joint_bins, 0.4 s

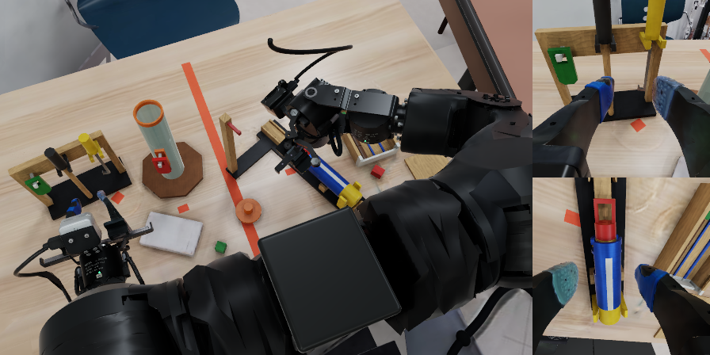R joints 42 36 -72 88 45 -29 -76, 281 -152 84, 15 -15 -98, 37 -91 20, 46. L joints 18 -22 8 77 -23 1 -30, 309 227 136, 100 -3 -6, -3 -100 -1, 31. Camera -46 67 798, 39 -16 -91, -37 -93 0

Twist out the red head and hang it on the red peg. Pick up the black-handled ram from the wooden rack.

120 109 131 115 96 123 123 123 106 142 128 88 129 132 104 85
